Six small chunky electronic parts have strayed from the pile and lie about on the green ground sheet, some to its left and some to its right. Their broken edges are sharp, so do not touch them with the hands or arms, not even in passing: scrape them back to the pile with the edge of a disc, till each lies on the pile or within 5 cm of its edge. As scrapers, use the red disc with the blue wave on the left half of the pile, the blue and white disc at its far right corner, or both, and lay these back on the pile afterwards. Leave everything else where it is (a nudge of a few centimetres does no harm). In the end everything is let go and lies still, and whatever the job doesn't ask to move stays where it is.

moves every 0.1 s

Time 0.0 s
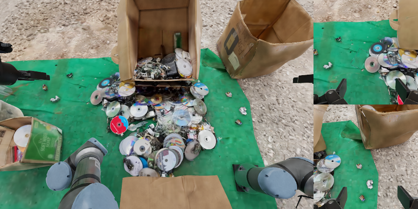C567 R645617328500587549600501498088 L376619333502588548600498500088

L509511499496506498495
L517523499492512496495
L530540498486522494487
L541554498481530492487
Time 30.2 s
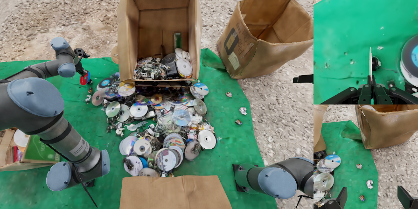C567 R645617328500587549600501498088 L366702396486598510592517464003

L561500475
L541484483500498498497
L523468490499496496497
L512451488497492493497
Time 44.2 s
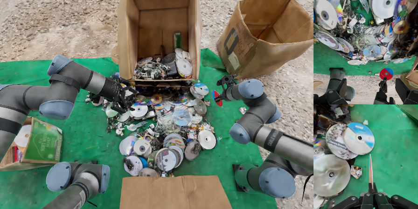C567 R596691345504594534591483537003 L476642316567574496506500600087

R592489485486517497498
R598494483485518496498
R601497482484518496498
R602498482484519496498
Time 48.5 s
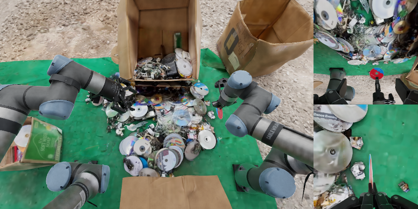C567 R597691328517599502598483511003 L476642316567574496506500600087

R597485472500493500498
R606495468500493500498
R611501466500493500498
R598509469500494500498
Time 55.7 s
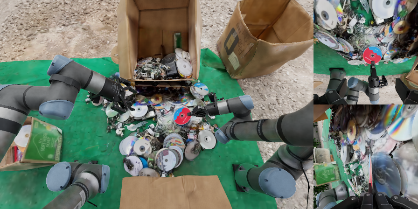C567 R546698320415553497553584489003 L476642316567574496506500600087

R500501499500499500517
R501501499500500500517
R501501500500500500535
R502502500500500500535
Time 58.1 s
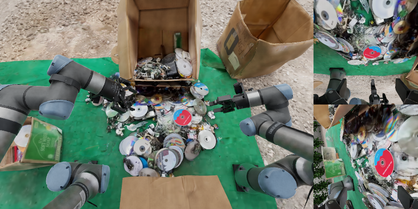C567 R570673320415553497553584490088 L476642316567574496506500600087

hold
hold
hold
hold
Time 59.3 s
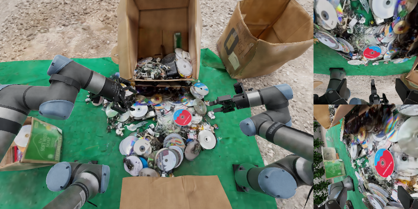C567 R570673321415553497553584490088 L476642316567574496506500600087

done
